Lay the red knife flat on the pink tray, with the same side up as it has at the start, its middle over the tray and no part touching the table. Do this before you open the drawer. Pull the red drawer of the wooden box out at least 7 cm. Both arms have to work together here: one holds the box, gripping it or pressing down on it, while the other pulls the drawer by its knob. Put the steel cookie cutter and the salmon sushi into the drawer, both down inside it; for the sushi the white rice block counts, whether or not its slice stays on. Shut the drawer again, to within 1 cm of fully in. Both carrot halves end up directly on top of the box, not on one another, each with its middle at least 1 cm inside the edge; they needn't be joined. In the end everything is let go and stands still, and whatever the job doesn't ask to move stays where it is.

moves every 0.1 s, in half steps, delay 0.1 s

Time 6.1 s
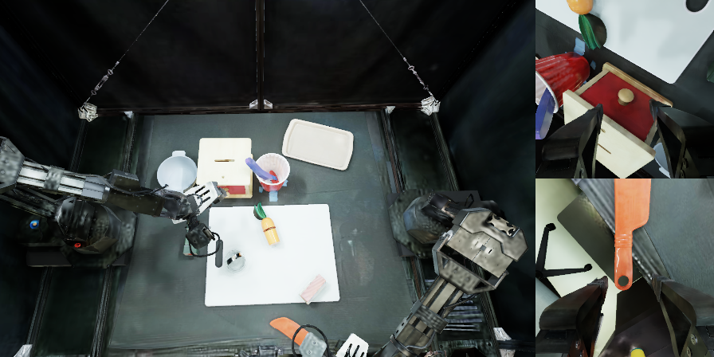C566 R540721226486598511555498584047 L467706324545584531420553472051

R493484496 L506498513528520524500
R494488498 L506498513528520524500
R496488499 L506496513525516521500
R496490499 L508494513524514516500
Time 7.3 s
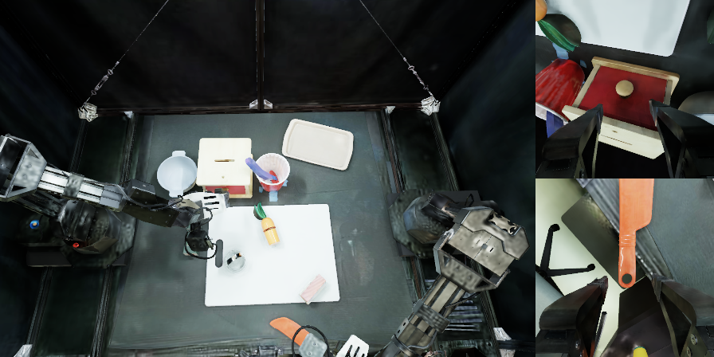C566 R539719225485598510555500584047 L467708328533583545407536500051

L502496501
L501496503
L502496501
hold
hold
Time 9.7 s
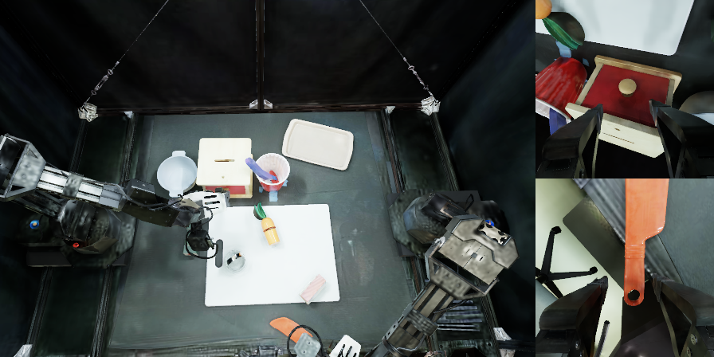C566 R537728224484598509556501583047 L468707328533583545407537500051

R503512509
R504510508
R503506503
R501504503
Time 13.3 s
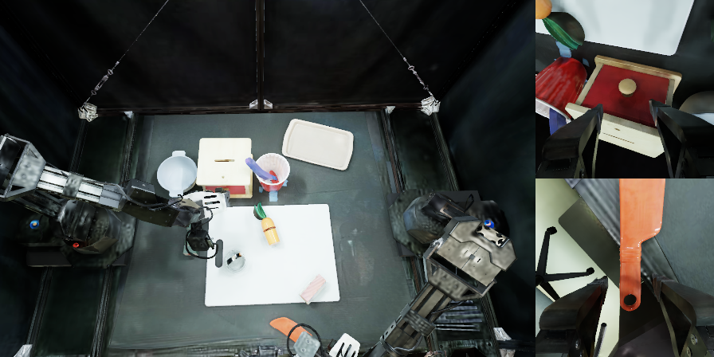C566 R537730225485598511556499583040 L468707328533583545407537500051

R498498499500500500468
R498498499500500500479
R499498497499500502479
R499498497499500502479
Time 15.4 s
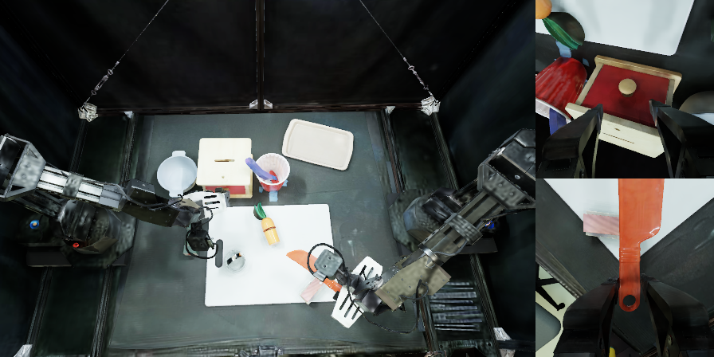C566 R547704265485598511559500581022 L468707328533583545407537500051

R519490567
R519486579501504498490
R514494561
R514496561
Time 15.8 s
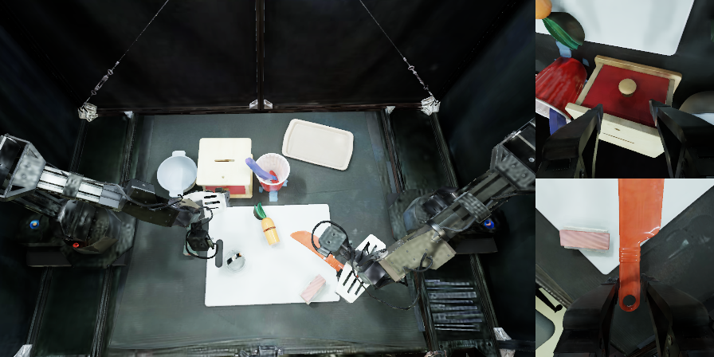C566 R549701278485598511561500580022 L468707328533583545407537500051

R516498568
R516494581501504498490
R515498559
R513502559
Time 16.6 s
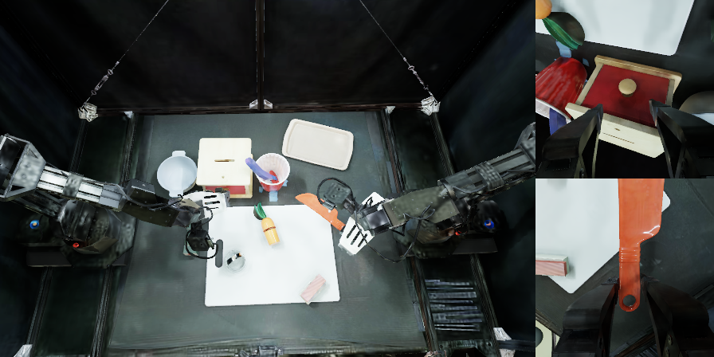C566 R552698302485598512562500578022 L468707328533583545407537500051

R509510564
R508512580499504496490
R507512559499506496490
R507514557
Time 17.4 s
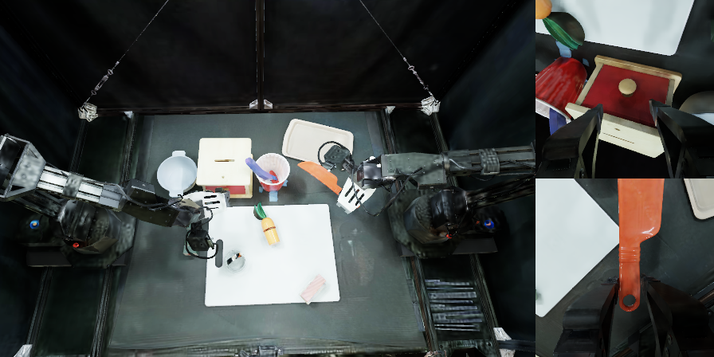C566 R554699326486598513564499577022 L468707328533583545407537500051

R501526561
R503528576499504497490
R503524558497506497490
R499524554
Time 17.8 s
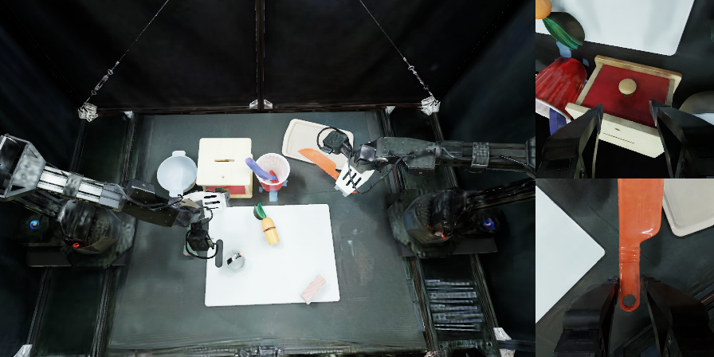C566 R555702338486598513565499576022 L468707328533583545407537500051

R497526562
R494526580499504502490
R492520558
R490522558
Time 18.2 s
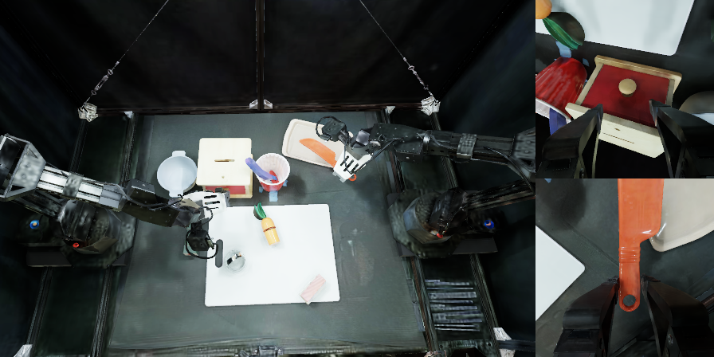C566 R556705347488598513565498576022 L468707328533583545407537500051

R488526563497502501490
R490532579
R491524560
R491530556
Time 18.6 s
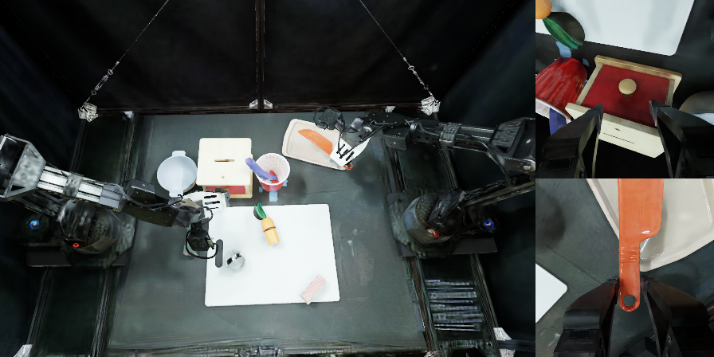C566 R556710360488599512567499575022 L468707328533583545407537500050

R489538560499502502490
R490542564
R492532550
R493534529
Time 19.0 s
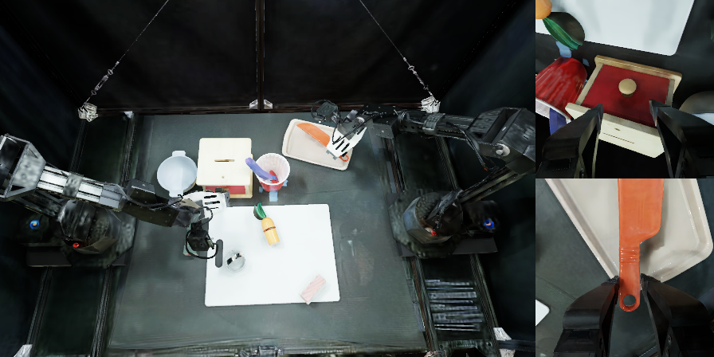C566 R556717369489599512567499574022 L468707328533583545407537500050

R492536518499502502490
R494536513
R495530509
R496526505
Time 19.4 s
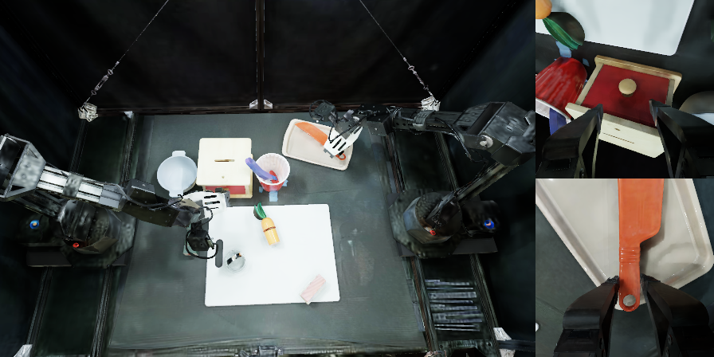C566 R555722372488599512567499574022 L468707328533583545407537500050

R497524501
R498524499
R501524496
R501524496
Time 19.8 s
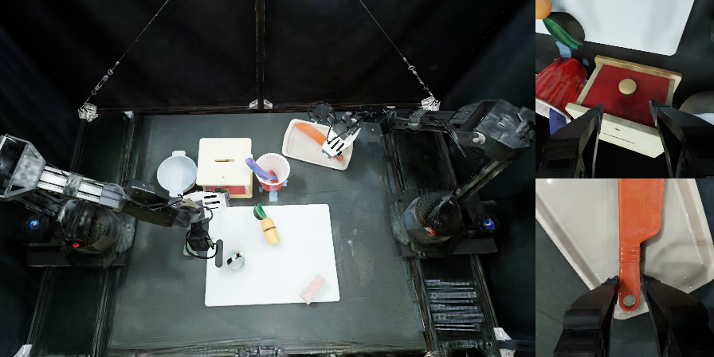C566 R554725373488598513568499574022 L468707328533583545407537500050

R502524494
R504522495
R504516495
R504510495
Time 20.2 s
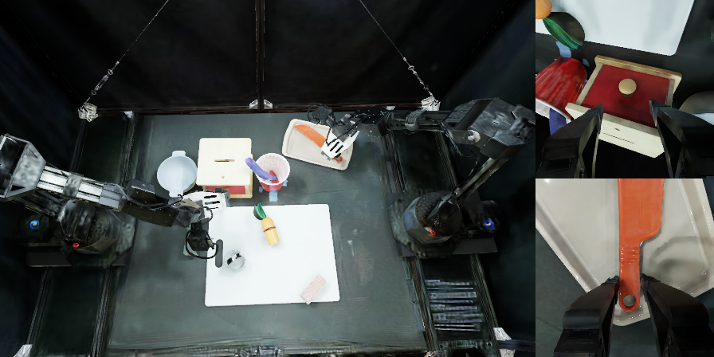C566 R554727373488598513568499574022 L468707328533583545407537500050

R502508494
R504508495
R504508495
R501506496
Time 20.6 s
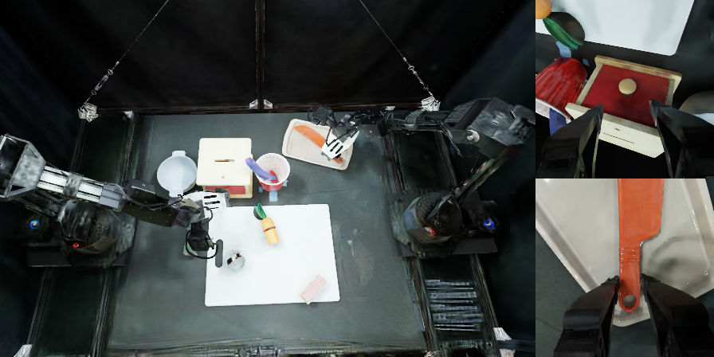C566 R554728373488598512568499574022 L468707328533583545407537500050

R501504498
hold
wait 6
R499498502502502501529
R500500500500502500529
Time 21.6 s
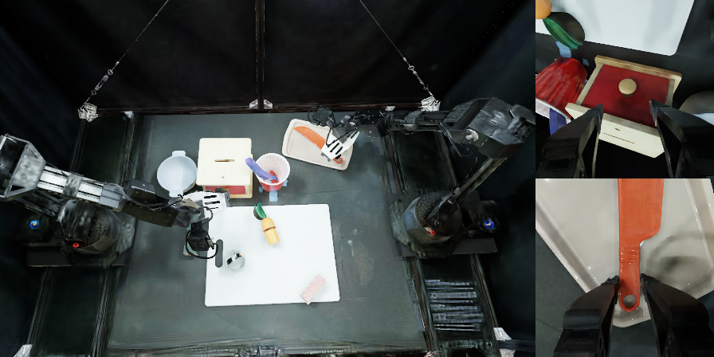C566 R554728373488599512568500574024 L468707328533583545407537500050

R500500500500500500524
R500500500500500500505
hold
hold
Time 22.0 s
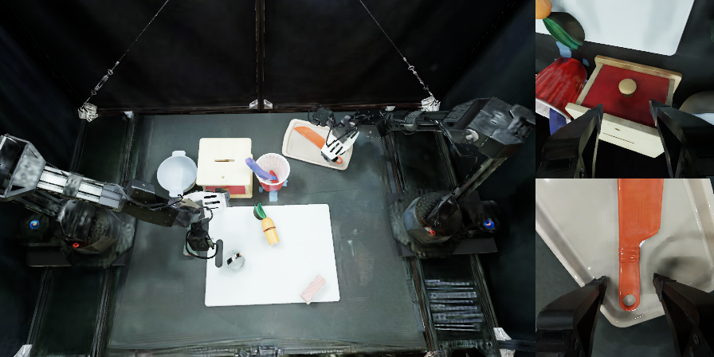C566 R554729373488599512568500573050 L468707328533583545407537500050

hold
R501470498
R503440497
R472406495502504501500
R440388498505506504500
R408394494505506504500
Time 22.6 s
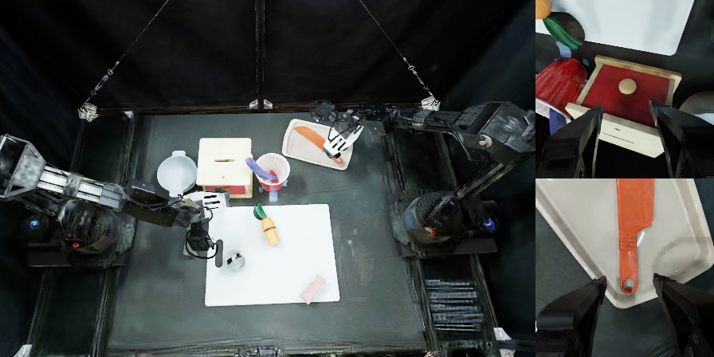C566 R554719372489599511570499571050 L468707328533583545407537500050

R388402490505504504500
R394424491503504503500
R402442490
R412452493503504503500
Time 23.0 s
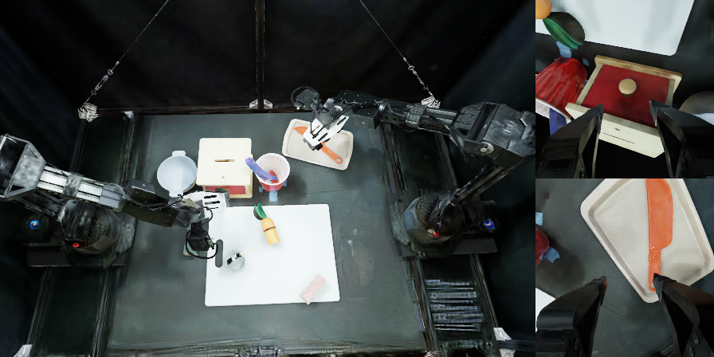C566 R538705370489599513573499568050 L468707328533583545407537500050

R434464496
R433468493503502503500
R422470494
R411468490503502503500
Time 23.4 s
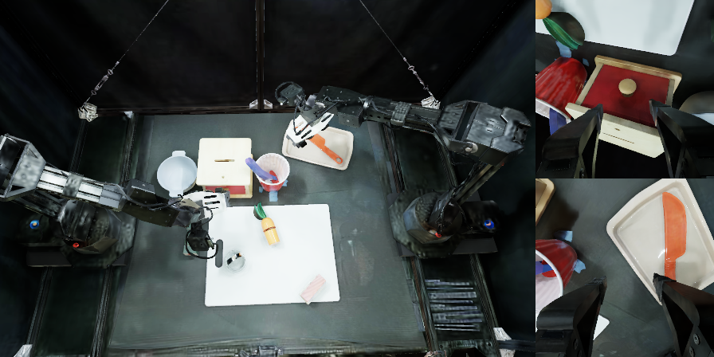C566 R526700369489598514575499566050 L468707328533583545407537500050

R430474490
R430478488503502503500
R422478488503504503500
R409478484503504503500
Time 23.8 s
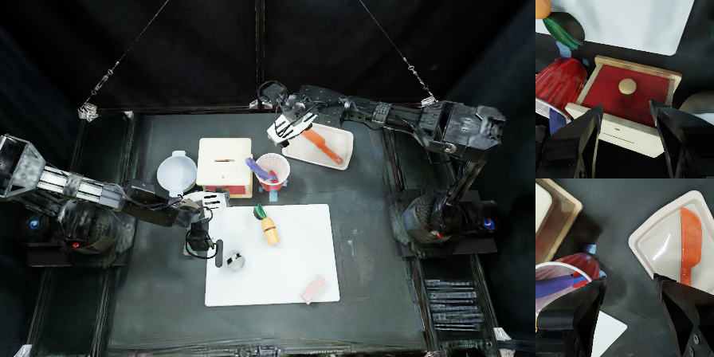C566 R515698367490598514577499564050 L468707328533583545407537500050

R430480484
R431482480503502505500
R423482480505504506500
R412482472505504506500
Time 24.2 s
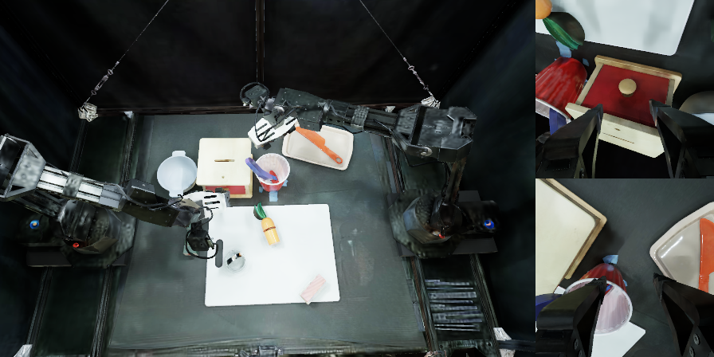C566 R503698365490598515579498562050 L468707328533583545407537500050

R430482476
R431480472
R431478474503502505500
R431480474503504505500
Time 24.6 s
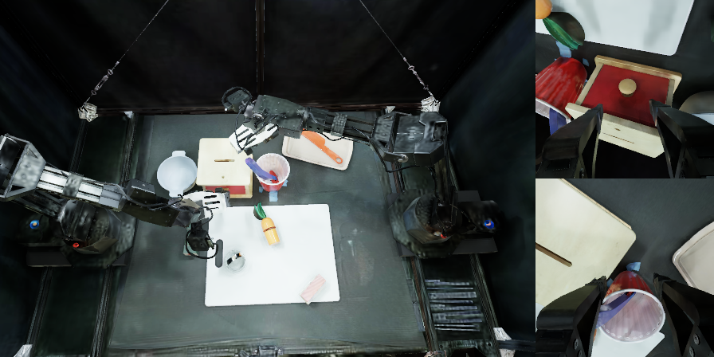C566 R492698361490598516580498560050 L468707328533583545407537500050

R439480474
R454478481
R461478483
R465476485505500506500
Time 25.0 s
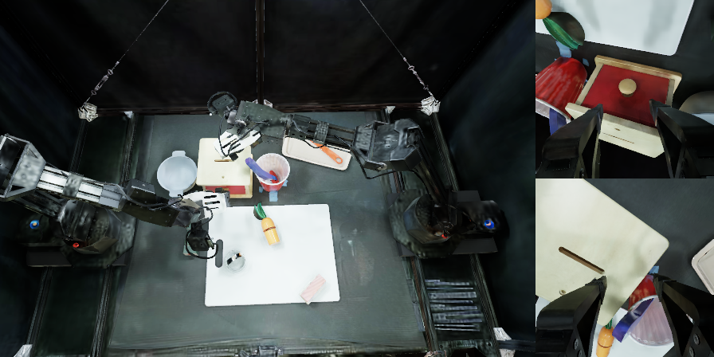C566 R483698357491598516581498559050 L468707328533583545407537500050

R469476484503502505500
R471476485503500505500
R475476486
R475474488502500507500
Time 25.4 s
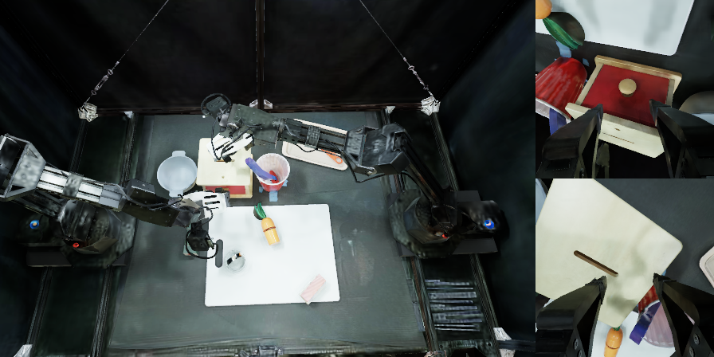C566 R479699356491598517581498558050 L468707328533583545407537500050

R475476488502500507500
R476474488503500505500
R483474488503500505500
R488474490503500505500
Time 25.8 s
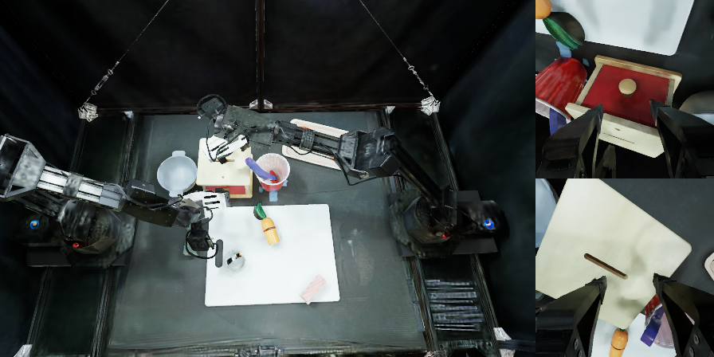C566 R477699355491598517582498557050 L468707328533583545407537500050

R490476493502500507500
R492476493502500507500
R492476493502498507500
R494476494503498505500
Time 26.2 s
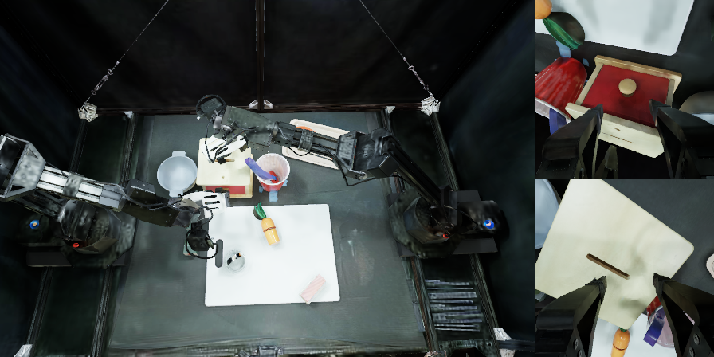C566 R476698355491598517582498557050 L468707328533583545407537500050

R495476494
R497476495
R496478499
R497486501
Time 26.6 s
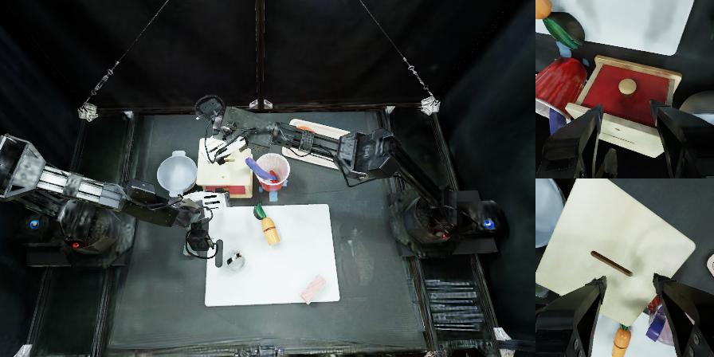C566 R476697354490598517582498558050 L468707328533583545407537500050

R497492501
hold
hold
hold
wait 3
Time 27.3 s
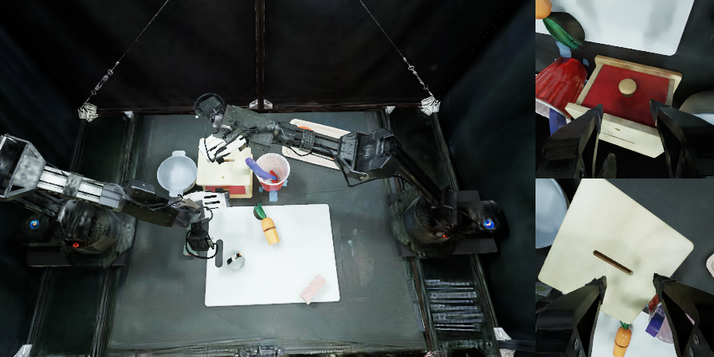C566 R475696354489598518582499558050 L468707328533583545407537500050

hold
R503518499 L503516505
R504534499 L508528513
R504532499 L505528512
R504532499 L501530515
R506530500 L502530513
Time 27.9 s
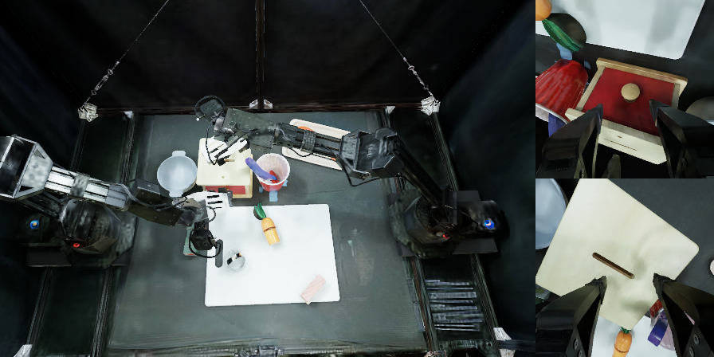C566 R475699354488598518581500558050 L470710329534583544408538500050

R506532500498502499500 L501532515499498502500
R506524500 L498526512
R506520500 L497524510
R506520500 L497522510
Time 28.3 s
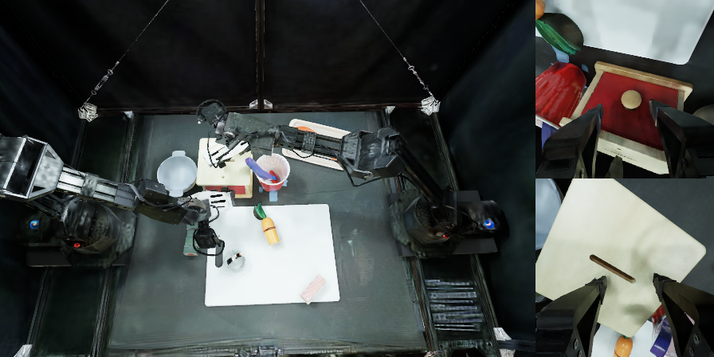C566 R475702353487598518581500558050 L471713330534583544408539499050

R506520500 L498522512
R506520502 L498522512
R506522502 L498522512
R506522502 L498516508
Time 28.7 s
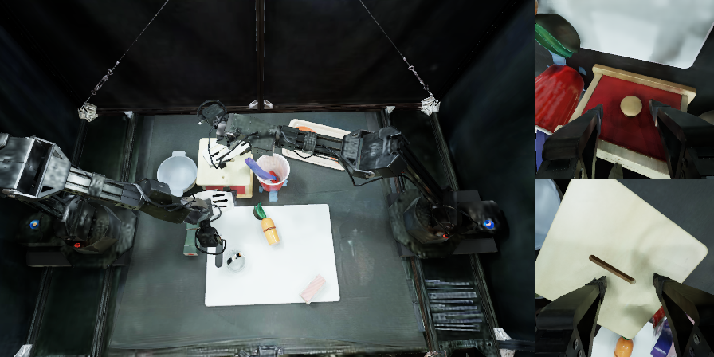C566 R475702353486597518581501558050 L472716332534583544408538500050

R506522500 L496508505
R506520500 L497506503
R506522500 L495506503
R506522500 L495506503
R506522500 L495504503
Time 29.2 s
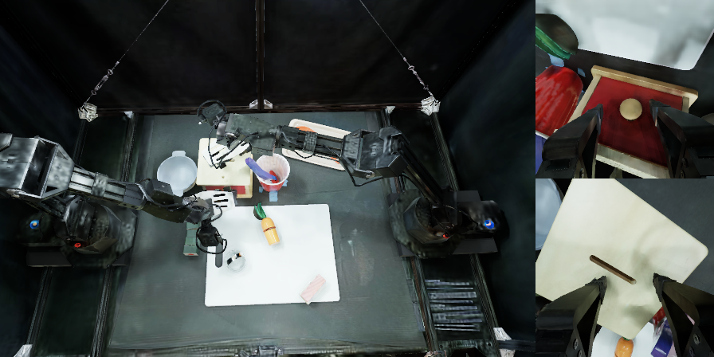C566 R475702353486597518581501558050 L472717332534583544408538500050

R506522500 L495504503
R506522500497502495500 L496504501
R506520502 L496504501
R508520502
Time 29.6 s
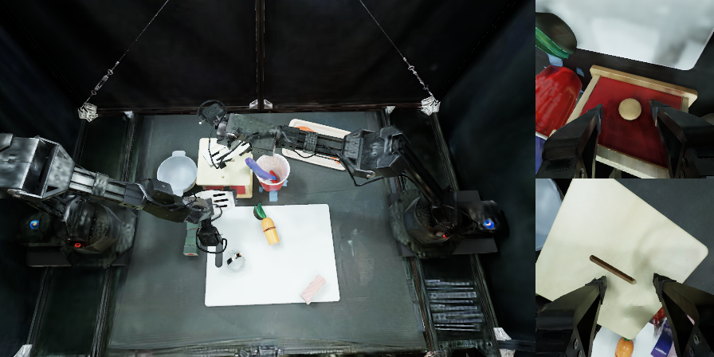C566 R475702353486597518581501558050 L472717333534583544407538499050

R508520502
R506520500
R506518502
R506518502
R506520500
R506520500
R506520500
R506520502
R506520502 L502500501500502500460
R508520502 L502500501500500500460
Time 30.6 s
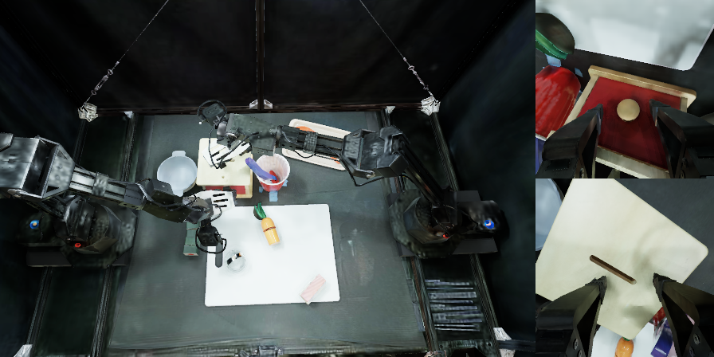C566 R475702353486597518581501558050 L472718333534583544407538499044

R506520500 L500500500500500500464
R506518500 L503498499500500500477
R506518500 L503498499500502500476
R506518500 L500498500500500500477
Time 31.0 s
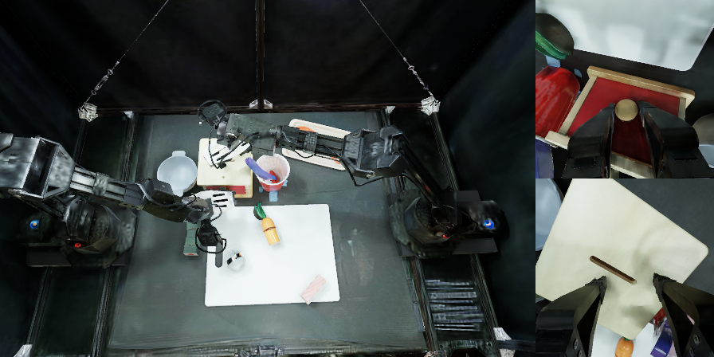C566 R475702353486597518582501558050 L471718333533583544407538499025

R506520500 L504498474
R506520500 L501500450
R506518500 L503498425
R506520500 L503498419
R506520500 L503498444
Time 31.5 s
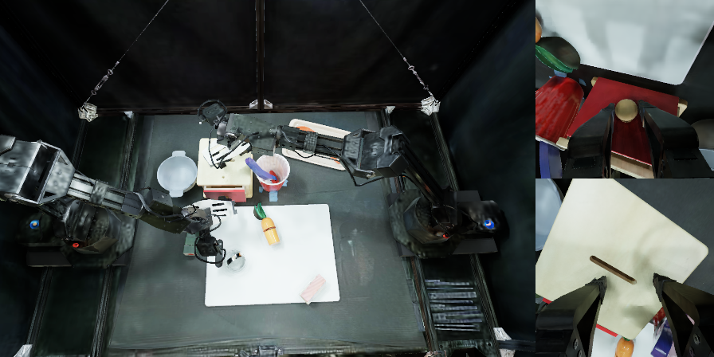C566 R475702353486597518582501558050 L472718325534583544407538499025

R506520500500502494500 L503498453
R506520500500500494500 L502498454
R506520502 L503498451
R504518499 L501500463
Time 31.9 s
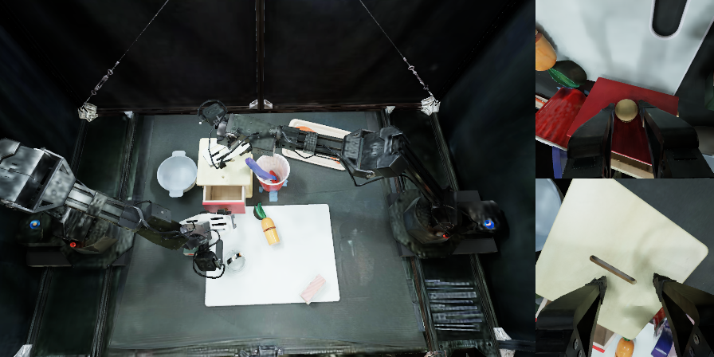C566 R475702354486597518582501558050 L472718316533583544407537500025

R506518502 L501500469
R506520502 L503498471
R506518502 L503500471
R506520502 L502498475
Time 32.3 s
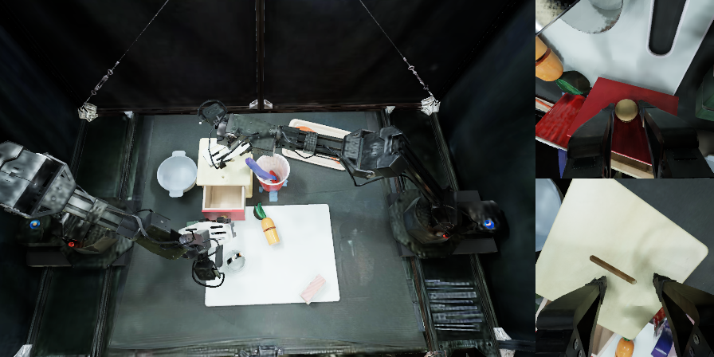C566 R475702354486597518582501558050 L472718311533583544407537500025

R506518502 L501500477
R504520499 L502500475
R504518499 L502500475
R506520502 L502498480
